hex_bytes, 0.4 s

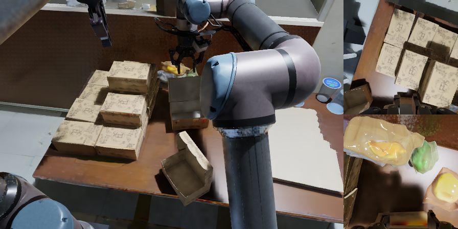R 54 596 781, 2 99 -17, 99 0 10, 57. L -184 340 587, 7 100 1, -19 0 98, 20. Camera 764, -1 74 67, 100 1 0

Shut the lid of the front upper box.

7A47F68798008008005A1800800800800800800C65
